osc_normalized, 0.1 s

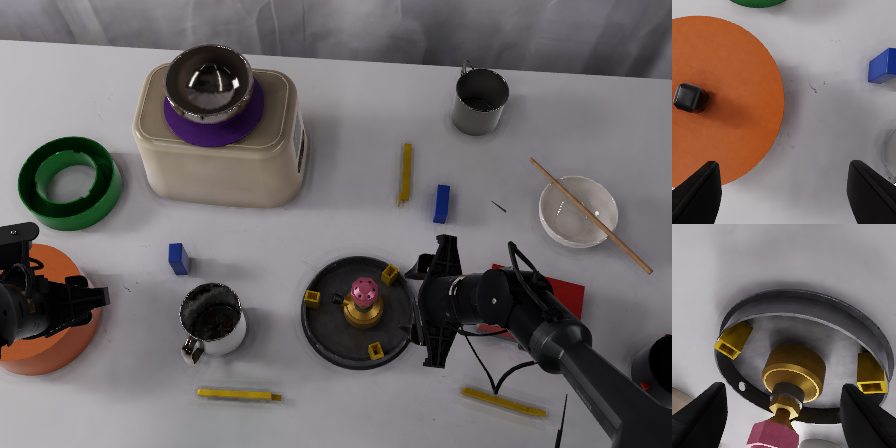R 326 -76 92, 26 40 -88, -96 6 -26, 62. L 261 362 187, 39 9 -92, 24 -97 0, 67. Camera 5 6 981, 43 3 -90, 7 -100 0

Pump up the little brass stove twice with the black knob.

[0.009, 0.039, -0.011, 0.041, 0.049, -0.065, -0.36, 0.000, 0.000, 0.000, 0.000, 0.000, 0.000, -0.36]
